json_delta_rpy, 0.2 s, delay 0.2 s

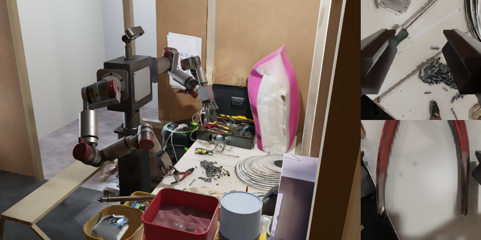R 344 -337 27, 17 45 -88, 90 -44 -5, 81. L 433 70 205, 33 -20 -92, 80 -47 38, 39. Camera 902 -1736 881, -32 88 -34, 94 35 0

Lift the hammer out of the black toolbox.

{"right": {"position": {"x": 0.6, "y": 18.8, "z": 30.2}, "rotation": {"roll": -0.3, "pitch": 0.2, "yaw": 0.0}, "grip": 0.81}, "left": {"grip": 0.49}}
